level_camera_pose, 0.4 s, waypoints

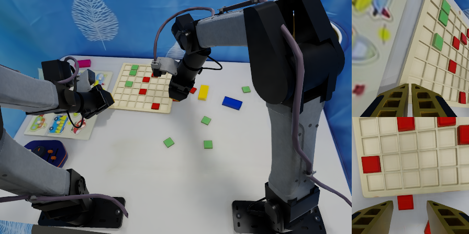R -20 520 445, -37 93 7, 21 1 98, 42. L -238 535 416, 35 74 57, 84 -52 17, 2. Camera 555, -3 84 55, 100 4 0
R495630361463593507521501598042 L441634354535574557584448517002

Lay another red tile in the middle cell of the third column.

R496632359461592504514502599042 L440635353535575556584448518002
